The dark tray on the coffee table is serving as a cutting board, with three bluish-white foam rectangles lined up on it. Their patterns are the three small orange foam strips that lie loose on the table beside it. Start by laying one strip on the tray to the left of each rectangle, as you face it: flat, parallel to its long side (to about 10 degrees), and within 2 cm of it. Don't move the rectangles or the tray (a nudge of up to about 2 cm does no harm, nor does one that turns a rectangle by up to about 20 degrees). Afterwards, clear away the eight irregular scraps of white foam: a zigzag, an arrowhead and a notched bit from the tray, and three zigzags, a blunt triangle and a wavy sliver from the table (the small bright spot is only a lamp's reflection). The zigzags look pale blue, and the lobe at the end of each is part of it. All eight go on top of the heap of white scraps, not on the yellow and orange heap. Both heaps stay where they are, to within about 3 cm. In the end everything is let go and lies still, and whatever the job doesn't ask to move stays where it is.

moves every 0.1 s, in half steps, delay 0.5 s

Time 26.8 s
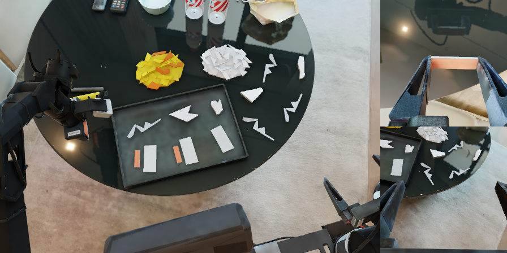C569 R578640281468537587590484540099 L430694320505600501524500403049

R482424541506492491495 L576496494504498493490
R477428542506488491495 L576496492504498493490
R475430541504488491500 L574496492501498494490
R465432543504484493500 L576498492501496494490
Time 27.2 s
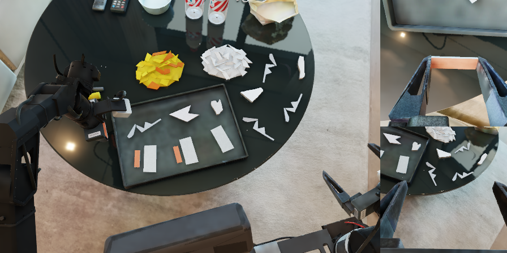C569 R573634285462546580584479551094 L445693319509600502528500404049

R456432543505480495500 L578500495504496493490
R467436547505486495500 L575500496504498493490
R469438550505488495495 L576500494502498492490
R468442554505488495495 L576502494502496492490
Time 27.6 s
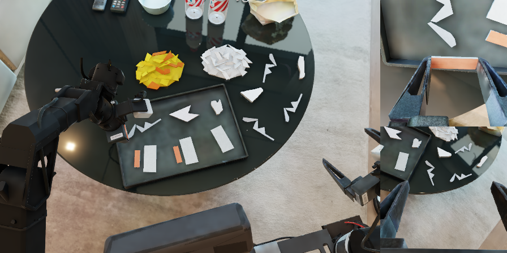C569 R572630290463552577580476555090 L458693318513599504530500405049

R466444553505488497500 L575502496504496493490
R465448555503488497500 L577502497504496493490
R463450557505486497500 L579504497504496493490
R463452557505486497500 L575504496503498495490
